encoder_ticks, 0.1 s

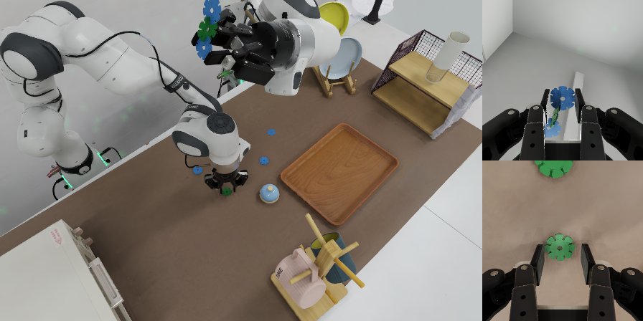R joints 57 16 -22 -123 8 139 -116, 459 -85 20, 0 0 -100, 55 84 0, 42. L joints -32 24 -16 -63 -113 129 -93, 564 -171 682, 3 -90 43, 95 -11 -30, 32. Camera 877 -376 957, -42 36 -83, 65 76 -1
2697,2229,1794,649,2139,3627,732,42,1689,2323,1861,1334,761,3514,988,32

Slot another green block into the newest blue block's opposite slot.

2697,2228,1794,643,2138,3632,732,42,1689,2323,1861,1334,761,3514,988,0
